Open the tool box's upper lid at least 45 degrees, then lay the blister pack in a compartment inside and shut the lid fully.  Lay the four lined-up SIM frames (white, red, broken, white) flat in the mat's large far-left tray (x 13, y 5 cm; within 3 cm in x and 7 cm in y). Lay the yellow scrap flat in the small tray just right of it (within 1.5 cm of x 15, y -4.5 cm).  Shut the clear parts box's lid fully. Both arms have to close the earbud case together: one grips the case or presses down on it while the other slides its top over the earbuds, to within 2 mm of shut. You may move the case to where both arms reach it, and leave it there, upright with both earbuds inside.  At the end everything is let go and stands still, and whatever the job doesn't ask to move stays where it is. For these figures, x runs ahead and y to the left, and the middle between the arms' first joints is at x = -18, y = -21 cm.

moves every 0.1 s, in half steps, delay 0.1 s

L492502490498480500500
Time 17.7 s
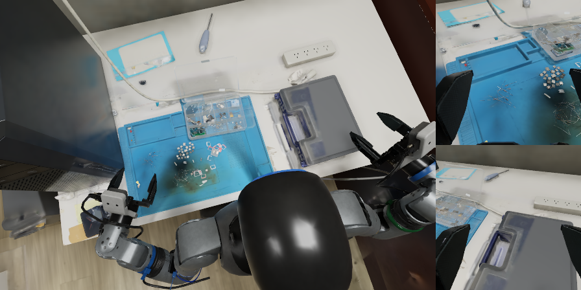C577 R582620291443527578582505558082e597639234 L450646266516529594599498484082e476653204

L485504479496458499500
L476504465492436499500
L469504456490424500500e561496476
L466506451488416500500e567416392
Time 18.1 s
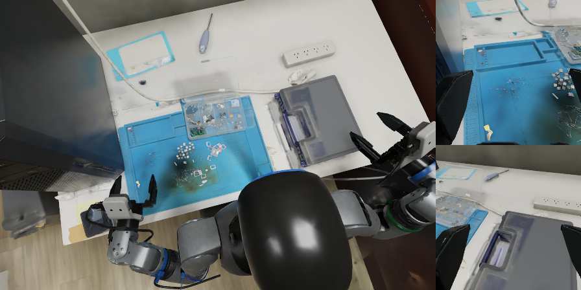C577 R582620291443527578582505558082e597639234 L446647262490531594599496512082e483651201

L473504455490418498500
L485492471503424496500
L483486483515418495500
L476498474518410491500e321332558
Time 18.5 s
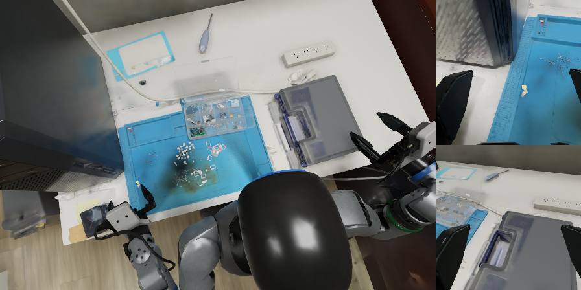C577 R582620291443527578582505558082e597639234 L439650252447543573583508556082e485623182

L469506456518402491500
L461512446511398494500
L463524447503402494500e446596543
L468538448497408491500e553696489
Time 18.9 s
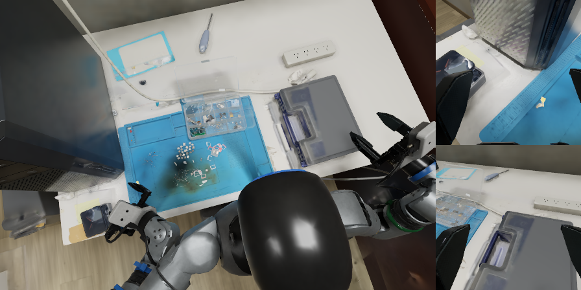C577 R582620291443527578582505558082e597639234 L434651248420541544549500587082e459608193

L469554442490410488500
L474558453482418487500
L468546460473428491500e638672699
L470536450468436495500
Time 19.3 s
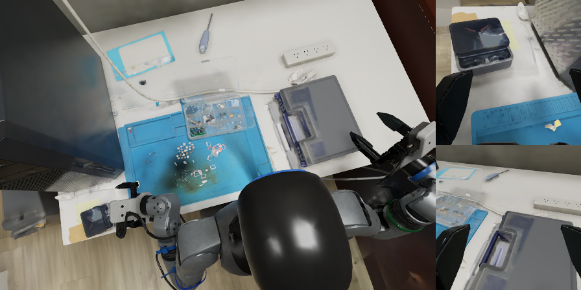C577 R582620291443527578582505558082e597639234 L429659243412547500493488599082e480653201

L472522449472450499500
L485510469486470500500
L496504487494486499500
L499498494
